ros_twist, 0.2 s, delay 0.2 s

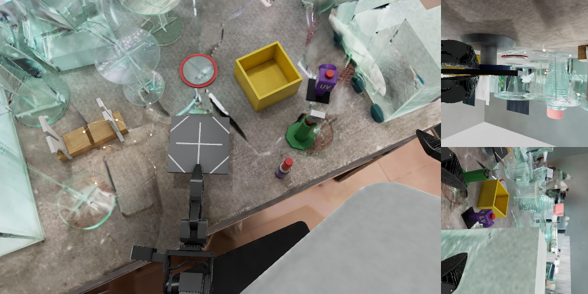R 267 -442 185, 88 38 -28, 40 -92 1, 92. L 366 30 64, 91 -42 0, 0 0 100, 8. Camera 171 56 836, 28 -12 -95, -38 -92 0

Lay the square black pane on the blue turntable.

right_twist: {linear: {x: 0.000, y: 0.000, z: 0.000}, angular: {x: 0.00, y: 0.00, z: 0.00}}
right_gripper: {position: 0.092}
left_twist: {linear: {x: -0.003, y: 0.000, z: 0.000}, angular: {x: -0.02, y: -0.02, z: 0.00}}
left_gripper: {position: 0.026}
